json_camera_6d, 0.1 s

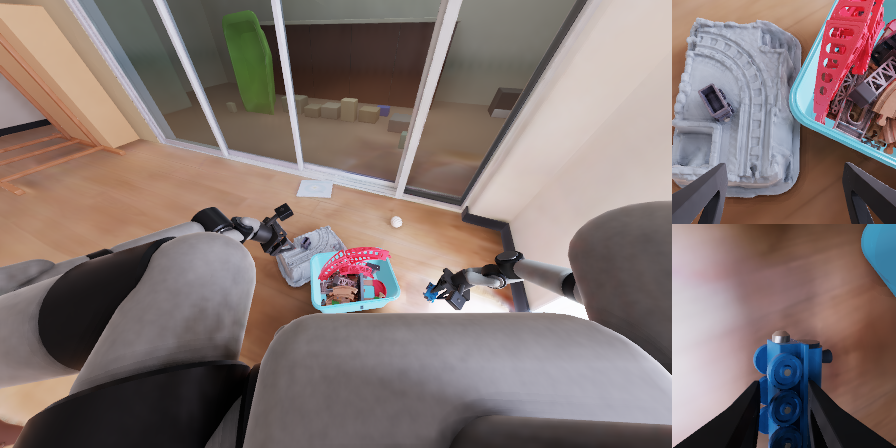R 365 255 685, -46 63 62, -70 -69 19, 26. L -163 57 632, 51 30 80, 55 60 -58, 65. Base. Camera 772, -1 -70 -72
{"right": {"position": [0.365, 0.255, 0.685], "rotation": [-0.548, 0.351, -0.759, -0.699, -0.691, 0.185], "gripper": 0.026}, "left": {"position": [-0.163, 0.057, 0.632], "rotation": [0.660, -0.738, -0.141, 0.550, 0.603, -0.578], "gripper": 0.065}, "base": [0.000, 0.000, 0.000]}

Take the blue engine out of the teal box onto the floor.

{"right": {"position": [0.365, 0.283, 0.709], "rotation": [-0.559, 0.331, -0.760, -0.679, -0.708, 0.192], "gripper": 0.000}, "left": {"position": [-0.163, 0.057, 0.632], "rotation": [0.660, -0.738, -0.141, 0.550, 0.603, -0.578], "gripper": 0.066}, "base": [0.000, 0.000, 0.001]}
